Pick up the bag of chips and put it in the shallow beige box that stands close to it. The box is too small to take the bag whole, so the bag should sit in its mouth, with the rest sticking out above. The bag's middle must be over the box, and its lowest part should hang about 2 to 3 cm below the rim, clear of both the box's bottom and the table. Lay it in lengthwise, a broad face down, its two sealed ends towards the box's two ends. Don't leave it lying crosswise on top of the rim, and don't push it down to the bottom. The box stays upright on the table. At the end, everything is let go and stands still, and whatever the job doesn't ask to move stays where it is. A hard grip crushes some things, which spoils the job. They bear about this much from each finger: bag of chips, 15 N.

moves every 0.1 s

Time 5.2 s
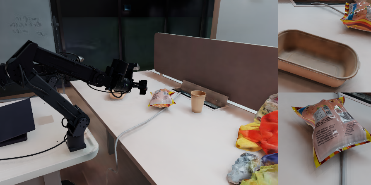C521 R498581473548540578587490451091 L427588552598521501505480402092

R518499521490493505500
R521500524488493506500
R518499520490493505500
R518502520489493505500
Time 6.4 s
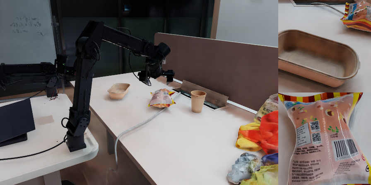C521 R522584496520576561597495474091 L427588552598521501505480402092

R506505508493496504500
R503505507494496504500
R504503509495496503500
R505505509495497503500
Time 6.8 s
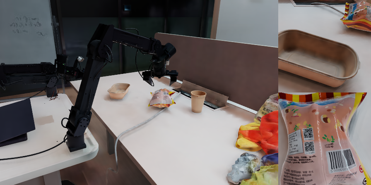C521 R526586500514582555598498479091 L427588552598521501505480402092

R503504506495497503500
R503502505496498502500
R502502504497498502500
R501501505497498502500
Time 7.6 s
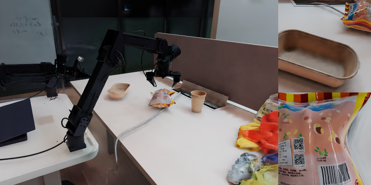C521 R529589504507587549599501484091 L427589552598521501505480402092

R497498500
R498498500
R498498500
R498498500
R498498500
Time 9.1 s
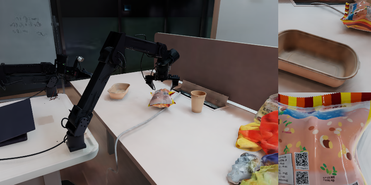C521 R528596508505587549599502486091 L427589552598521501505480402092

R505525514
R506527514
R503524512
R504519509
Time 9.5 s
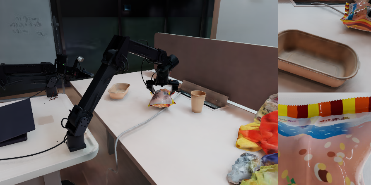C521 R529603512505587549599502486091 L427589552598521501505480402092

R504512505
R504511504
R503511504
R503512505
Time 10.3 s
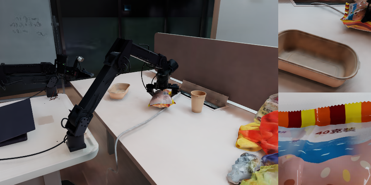C521 R530610516505587549599502486091 L427589552598521501505480402092

R503506503499502499495
R503504501499502499495
R503503501499502499495
R502503500500501499495
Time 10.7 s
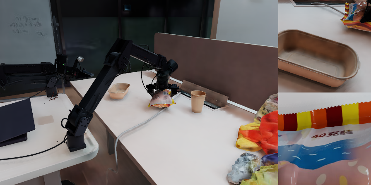C521 R530610516506587549599501485085 L427589552598521501505480402092

R502503500500501499495
R502503500499501500495
R501502500499501500495
R501502500499501500495
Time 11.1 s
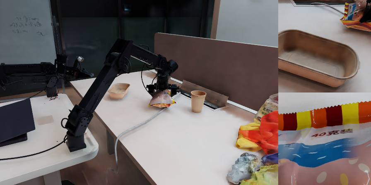C521 R531611516507587548599501484080 L427589552598521501505480402092

R500501500500500500495
R500501500500500500495
R500501500500500500495
R500501500500500500495
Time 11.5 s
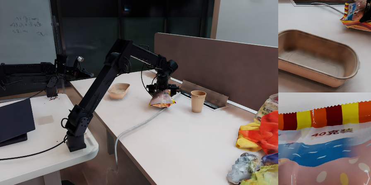C521 R531611516507587548599501484076 L427589552598521501505480402092

R500501500500500500507
hold
hold
R497491499
R494481498
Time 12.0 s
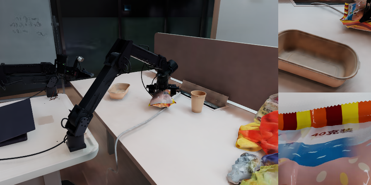C521 R530610516507588548599501484076 L427589552598521501505480402092

R483467503
R475455511501501500500
R470458519
R470469520502502501500
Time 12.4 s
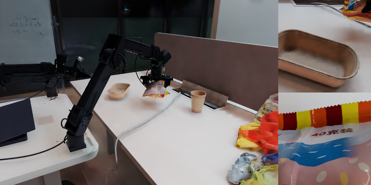C521 R522599520507587548599501484076 L427589552598521501505480402092

R472478518502502501500
R483484511
R482484514502502500500
R478486518
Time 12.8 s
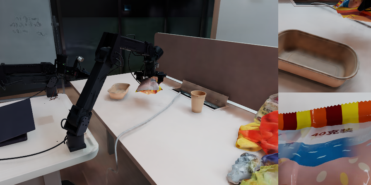C521 R514595526506587549598503482076 L427589552598521501505480402092

R472484523502502500500
R479487517
R482489515502503500500
R481489519502503500500
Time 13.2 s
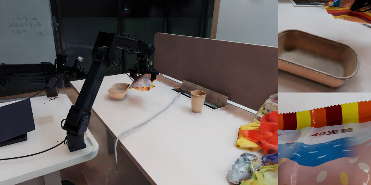C521 R505593532506587549598504481076 L427589552598521501505480402092

R473488525502502500500
R478492519
R481497515501502501500
R481498518501503500500
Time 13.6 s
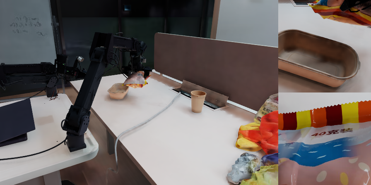C521 R495591541507586550598505479076 L427589552598521501505480402092

R474497525502503500500
R479496520
R482497518
R482498520502503500500
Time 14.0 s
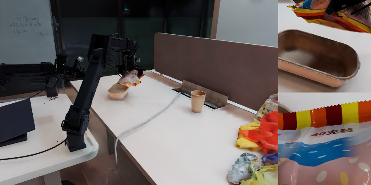C521 R487592548506586551598505479076 L427589552598521501505480402092

R476500523501503500500
R478500518
R485501513
R490501510501502500500
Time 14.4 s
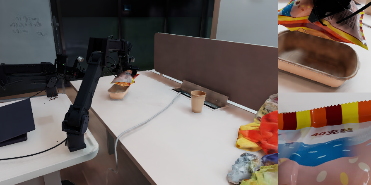C521 R478594555507586551597506477076 L427589552598521501505480402092

R491501510
R488499511
R491497510
R494498507
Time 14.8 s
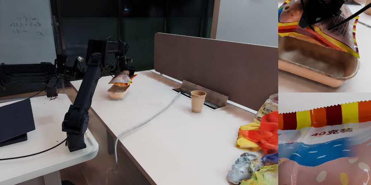C521 R475595558507586551597506477076 L427589552598521501505480402092

R496499505501502500500
R495498505
R495497506
R495497506
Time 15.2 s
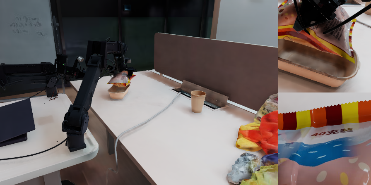C521 R473596560507586551597507475076 L427589552598521501505480402092

R497497504
R499497502
R501496501
R501495501
R501495501
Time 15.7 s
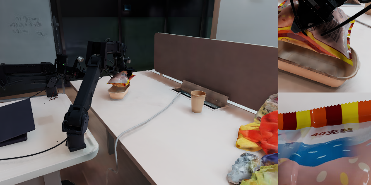C521 R472596561507586551597507475076 L427589552598521501505480402092

R501496501
R500497500
R500498500
R500498500
R500498500
R500498500
R500497501
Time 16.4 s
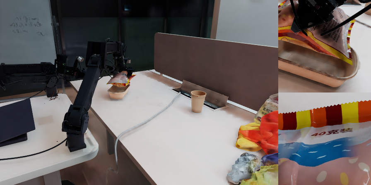C521 R472596561508586551597506475076 L427589552598521501505480402092

R500497501
R500497500
R500498500
hold
hold
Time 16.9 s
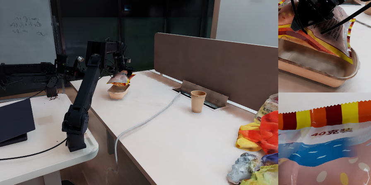C521 R472596561508585552597506475076 L427589552598521501505480402092

hold
R500507500
R500513500
R500516500
R500512501
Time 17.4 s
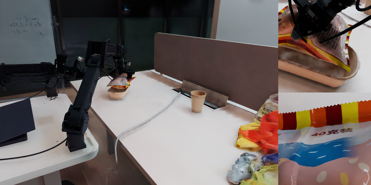C521 R472600561508586551597506475076 L427589552598521501505480402092

R501507501
R501506501
R501506500
R500507500
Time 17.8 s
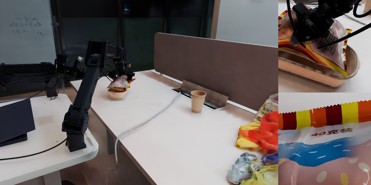C521 R472603561508585551597506475076 L427589552598521501505480402092

R500508500
R501506500
R501504499
R501503499
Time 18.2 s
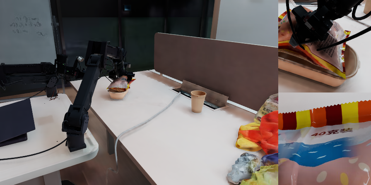C521 R472604561508585552597506475076 L427589552598521501505480402092

R501503499
R501503498
R501503498
R501503499
R501503499
R500502499
R500502499
R500502499
R500502499
R500502499
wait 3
R500501499500500500516
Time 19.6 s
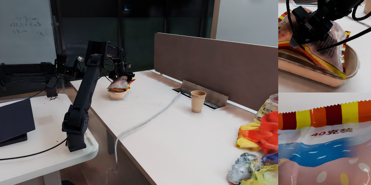C521 R472604561508585552597506475079 L427589552598521501505480402092

R500501500500500500516
R500500501500500500510
R500498502
R499498501
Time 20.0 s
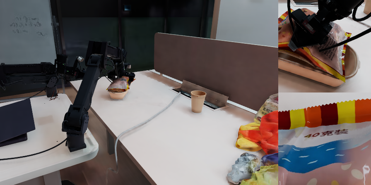C521 R472605560508585551597506475091 L427589552598521501505480402092

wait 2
R499491499
R499483498
R498468491
R497456485
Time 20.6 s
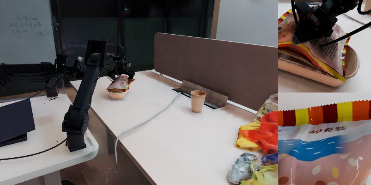C521 R472599558508586551597506475091 L427589552598521501505480402092

R496450479
R496453475
R495463472
R495470472
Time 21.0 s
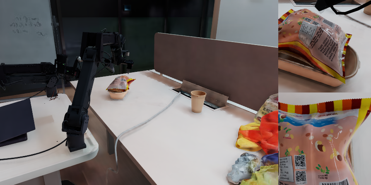C521 R470582550508585552597506475091 L427589552598521501505480402092

R497483482
R499493492
R500501497
R500501498
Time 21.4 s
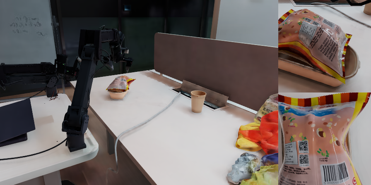C521 R470579547508585552597506475091 L427589552598521501505480402092

hold
hold
hold
hold
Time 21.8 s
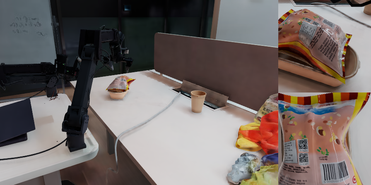C521 R470579547508585552597506475091 L427589552598521501505480402092

hold
hold
hold
hold
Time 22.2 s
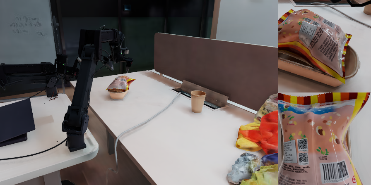C521 R470579547508585551597506475091 L427589552598521501505480402092

hold
hold
hold
hold
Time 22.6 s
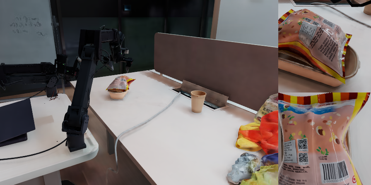C521 R470579547508585551597506475091 L427589552598521501505480402092

hold
hold
hold
hold
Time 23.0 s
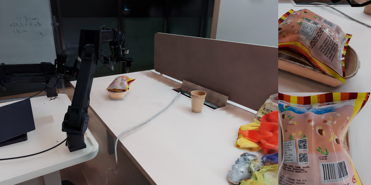C521 R470579547508585551597506475091 L427589552598521501505480402092

done
